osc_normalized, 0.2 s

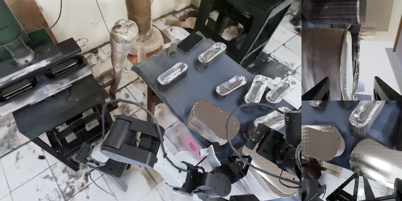R 155 -236 291, 56 -3 -83, -19 -98 -10, 97. L 146 -225 140, 77 -63 -13, 11 -8 99, 48. Camera -120 1 790, 49 19 -85, 36 -93 0

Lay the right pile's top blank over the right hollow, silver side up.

[-0.004, 0.002, -0.002, 0.000, 0.000, 0.000, -1.00, 0.006, -0.003, -0.003, 0.005, 0.006, -0.002, 0.03]
